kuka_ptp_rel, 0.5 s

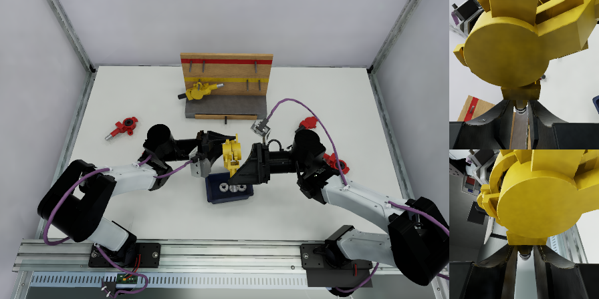R joints 36 69 30 35 -57 60, 145 -3 233, -5 100 -4, 47 -1 -88, 17. L joints -31 85 31 62 57 47, 263 -1 215, 4 -100 6, -60 -8 -80, 17. Camera -174 16 938, 50 0 -87, 1 -100 0

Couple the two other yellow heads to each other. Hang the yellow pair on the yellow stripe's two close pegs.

R: PTP_REL {A1 0.15, A2 -0.34, A3 0.08, A4 -0.44, A5 0.05, A6 0.77}
R: GRIP(0.0)
L: PTP_REL {A1 -0.04, A2 0.23, A3 0.00, A4 0.67, A5 0.02, A6 0.24}
L: GRIP(0.0)
